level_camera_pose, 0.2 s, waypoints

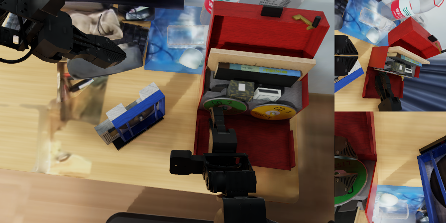R 130 775 258, 2 67 74, 1 -74 67, 27. L -107 562 323, 70 71 11, 15 0 -99, 2. Camera 835, 0 94 33, 100 0 0
R533694315502567574501426567027 L473640331570571511515500401002

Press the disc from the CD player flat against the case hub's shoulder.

R533692306501568574501426568028 L473641331570571511515500401002
